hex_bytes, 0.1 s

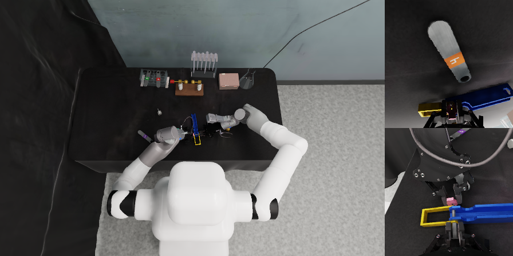R 69 1219 392, -81 57 -18, -15 9 98, 11. L 10 1215 380, 43 87 25, -14 -21 97, 17. Camera 1245, 1 94 33, 100 -1 0

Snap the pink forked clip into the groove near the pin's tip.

800800800800800800FFF803801808800800800FFF
